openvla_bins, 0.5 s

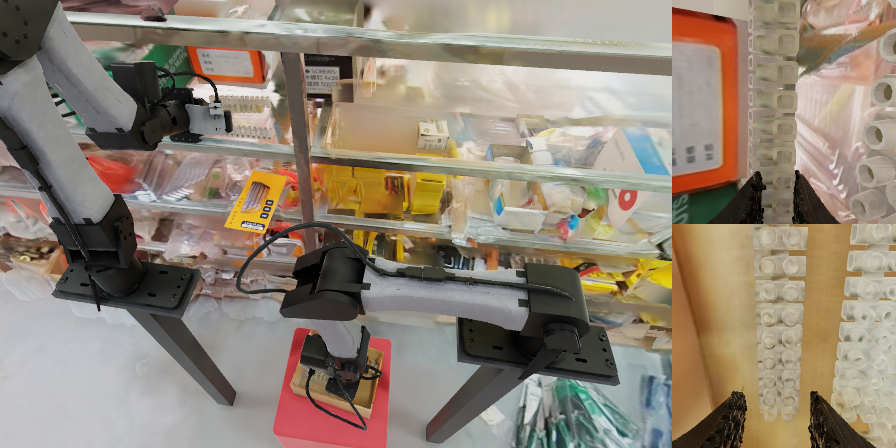R 20 385 911, -5 61 79, 37 -73 58, 34. L -272 -242 797, 30 -40 86, -1 90 43, 16. Camera 1243, 0 -62 -78

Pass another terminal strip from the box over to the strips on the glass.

128 128 128 128 128 128 92 128 129 128 128 128 128 0
